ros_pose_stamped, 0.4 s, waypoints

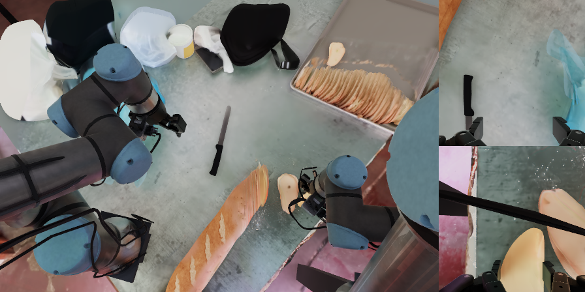R 274 -187 14, 0 0 -100, 53 85 0, 55. L 340 290 212, 0 1 -100, 0 100 1, 87. Camera 84 -9 871, 34 18 -92, 22 -97 -11
right_pose: {position: {x: 0.2743, y: -0.1872, z: 0.0136}, orientation: {x: -0.275, y: -0.961, z: -0.002, w: 0.002}}
right_gripper: {position: 0.0547}
left_pose: {position: {x: 0.3399, y: 0.2902, z: 0.2116}, orientation: {x: 0.001, y: -1.000, z: -0.003, w: 0.001}}
left_gripper: {position: 0.0867}

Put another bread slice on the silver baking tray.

right_pose: {position: {x: 0.2735, y: -0.1926, z: 0.0551}, orientation: {x: -0.275, y: -0.961, z: -0.001, w: 0.002}}
right_gripper: {position: 0.0543}
left_pose: {position: {x: 0.3399, y: 0.2902, z: 0.2116}, orientation: {x: 0.001, y: -1.000, z: -0.003, w: 0.002}}
left_gripper: {position: 0.0872}
